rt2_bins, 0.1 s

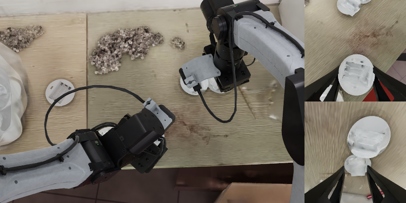R 370 -188 23, -1 -6 -100, 93 36 -3, 53. L 228 -17 20, 41 -38 -83, -68 -73 0, 64. Camera -1 -12 839, 36 -1 -93, 0 -100 1

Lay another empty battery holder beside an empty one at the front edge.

0 128 128 127 128 128 128 115 128 128 127 129 128 128 108
